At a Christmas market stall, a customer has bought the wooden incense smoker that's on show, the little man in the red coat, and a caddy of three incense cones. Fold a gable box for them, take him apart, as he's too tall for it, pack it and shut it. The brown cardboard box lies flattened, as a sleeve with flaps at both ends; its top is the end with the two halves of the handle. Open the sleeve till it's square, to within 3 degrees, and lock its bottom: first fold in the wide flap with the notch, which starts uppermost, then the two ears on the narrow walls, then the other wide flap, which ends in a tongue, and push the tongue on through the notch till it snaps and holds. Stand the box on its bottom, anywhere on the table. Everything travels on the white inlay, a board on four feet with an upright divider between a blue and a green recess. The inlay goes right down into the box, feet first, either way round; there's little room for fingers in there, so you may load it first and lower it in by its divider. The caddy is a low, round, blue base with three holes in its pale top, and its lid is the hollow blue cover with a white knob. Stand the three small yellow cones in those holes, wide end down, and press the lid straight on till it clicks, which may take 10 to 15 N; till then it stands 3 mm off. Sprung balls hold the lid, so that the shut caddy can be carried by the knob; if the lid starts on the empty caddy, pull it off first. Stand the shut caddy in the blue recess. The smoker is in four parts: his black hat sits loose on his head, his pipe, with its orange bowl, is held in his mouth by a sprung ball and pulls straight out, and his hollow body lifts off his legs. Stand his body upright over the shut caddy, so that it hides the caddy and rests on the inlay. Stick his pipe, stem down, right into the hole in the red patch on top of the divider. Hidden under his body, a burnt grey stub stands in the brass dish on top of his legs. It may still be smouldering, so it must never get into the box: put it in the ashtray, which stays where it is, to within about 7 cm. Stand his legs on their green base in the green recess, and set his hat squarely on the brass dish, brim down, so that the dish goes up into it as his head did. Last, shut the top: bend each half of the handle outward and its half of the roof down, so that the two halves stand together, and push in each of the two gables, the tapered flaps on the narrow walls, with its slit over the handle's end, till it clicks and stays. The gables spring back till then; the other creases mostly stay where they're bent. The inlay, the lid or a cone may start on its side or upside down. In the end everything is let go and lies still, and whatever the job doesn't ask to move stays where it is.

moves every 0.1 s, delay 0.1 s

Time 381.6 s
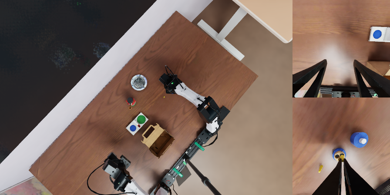C582 R546824313514598512599485503006 L457790195481597515567502574061

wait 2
R499498500
R499498500
R499498501
R498498501
R498498501
R498498501
R498498501
R498498501
R498498502
R498498502
R499498502
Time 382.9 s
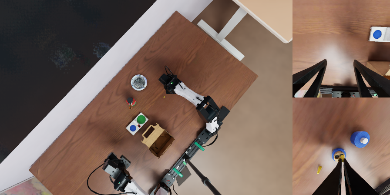C582 R546825312515598511599484504006 L457790195481597515567502574061

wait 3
R500501500
hold
R501503499499500500500
R501504499
R501505499
R501506499
R501505499
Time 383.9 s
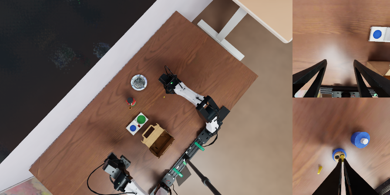C582 R546825313515598511599484504006 L457790195481597515567502574061

R501505499
R501506500
R500506500
R500506500
